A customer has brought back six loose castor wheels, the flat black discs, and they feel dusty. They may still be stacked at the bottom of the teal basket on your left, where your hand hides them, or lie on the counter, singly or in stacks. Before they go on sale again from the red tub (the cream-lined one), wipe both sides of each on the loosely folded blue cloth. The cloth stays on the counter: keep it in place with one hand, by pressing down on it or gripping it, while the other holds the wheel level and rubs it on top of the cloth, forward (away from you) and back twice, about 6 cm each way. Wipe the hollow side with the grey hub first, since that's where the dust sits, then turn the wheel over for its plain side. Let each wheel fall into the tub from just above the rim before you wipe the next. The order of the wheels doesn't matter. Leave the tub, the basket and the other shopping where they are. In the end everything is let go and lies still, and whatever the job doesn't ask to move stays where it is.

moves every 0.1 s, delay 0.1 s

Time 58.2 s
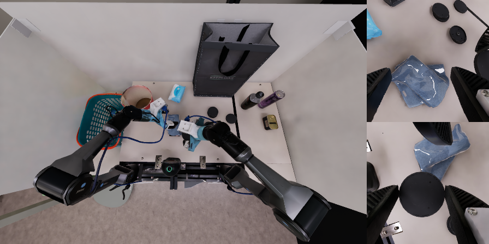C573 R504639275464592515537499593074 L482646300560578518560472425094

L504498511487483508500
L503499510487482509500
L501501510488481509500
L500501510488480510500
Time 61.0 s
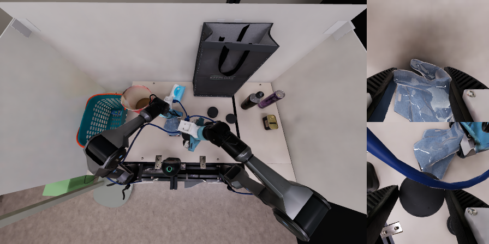C573 R504639275464592515537499593074 L480669307512599511599489488071

hold
hold
L500499495500503500490
L500499490500505500490
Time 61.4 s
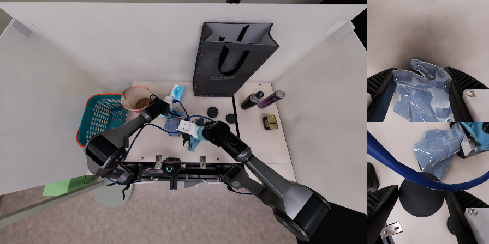C573 R504639275464592515537499593074 L480669307512599511599489488071

L499499485500507500490
L499499483500508500490
L500499482500508500490
L501499482500508499490
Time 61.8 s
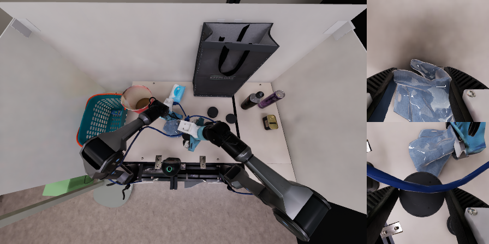C573 R504639275464592515537499593074 L480669302513599511598489481071

L501499482499508499490
L500498482499509499490
L500498482499508500490
L501498482500508500490
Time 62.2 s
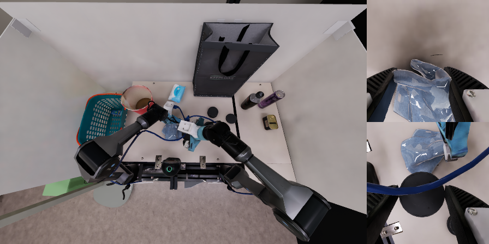C573 R504639275464592515537499593074 L479669297514599509596489473071

L501498488500505499490
L501498494500503499490
L501498498500502499525
L501498498500501499525
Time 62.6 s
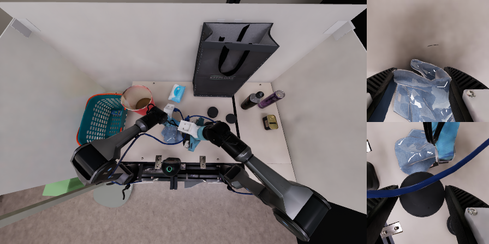C573 R504639275464592515537499593074 L479669294514599509595489469076

L501498498500501499518
L501498498
L501498499
hold
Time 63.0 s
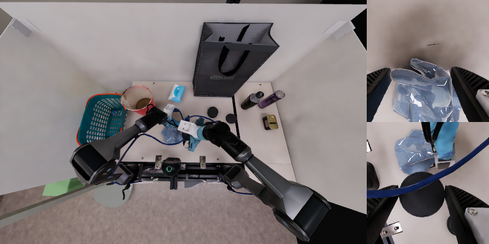C573 R504639275464592515537499593074 L479668294515599509594489469093

hold
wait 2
L500492500
L500485500
L500472500
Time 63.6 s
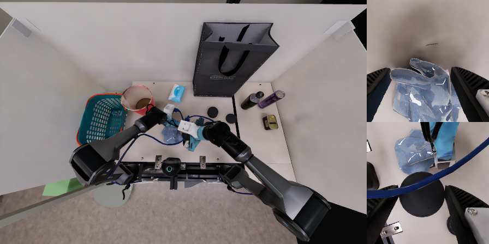C573 R504639275464592515537499593074 L479667294515598509594488468093

L500461501
L500466500
R497502498500499500490 L499479501500503498460
R494505497500497500490 L498490502500506496460
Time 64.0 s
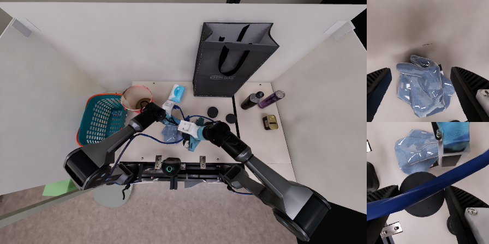C573 R504639275464592515536499593074 L480657294516598509594487467080

R490508494500495500490 L499494503501511492460
R488511492499494499490 L499494505502513489468
R486514490499493499490 L500494506504516486480
R485517488499492499490 L502493506505517485492
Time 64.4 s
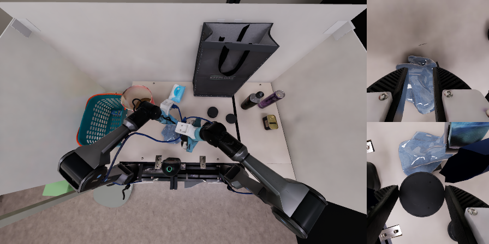C573 R500641273463592513531499595074 L480655295528596507586478454030

R484518488499491499490 L504493505506518484500
R485518488499491498490 L505493504506518484500
R490513491499494498490 L504495503505513489500
R492511492499495499490 L504496503505511490500
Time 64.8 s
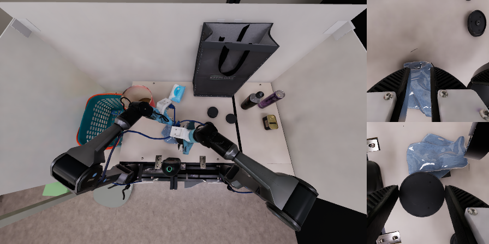C573 R494646270463593509521499598074 L481653296546589504570467437029

R492510493500496499490 L504496502505510490500
R492510493500496499490 L504497501505511490500
R496508494500497499490 L502497502503507493500
R498507495499497499490 L502498501503507493500
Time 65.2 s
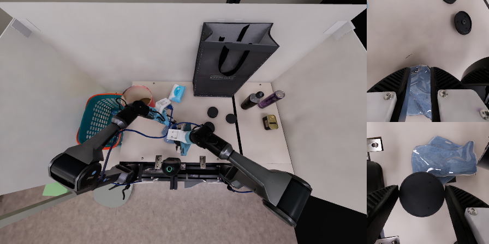C573 R491648268463593507517499599074 L482652296555583504559464428029

R498507495499497499490 L502500499503508491500
R497508494499497499490 L502502498504510490500
R498506495 L502503498504512488500
R500504497 L502504496504514487500
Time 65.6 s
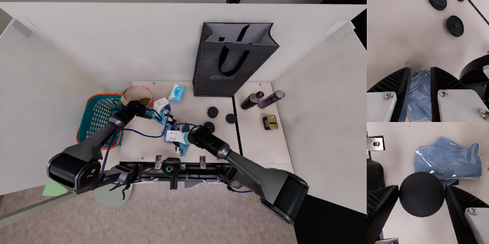C573 R490649268463593506514499599074 L483651297564577503549463421029

R501503497 L502505495504513488500
R502503498 L502505494503511489500
R502503498 L501504495501507492500
R502503498 L501503496499504495500
